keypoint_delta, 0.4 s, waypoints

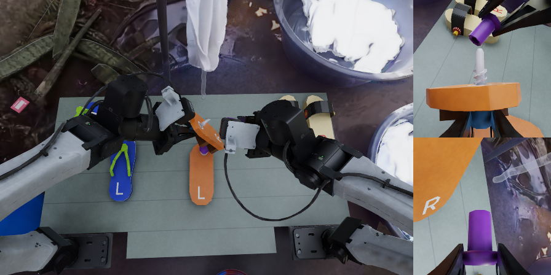R 98 599 230, -45 69 56, 12 -58 81, 27. L -25 591 211, 81 57 16, 31 -18 -94, 17. Camera 883, 2 95 31, 100 -2 0

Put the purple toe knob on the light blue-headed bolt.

R496455526483488493462516446 L500500500495503516506497484
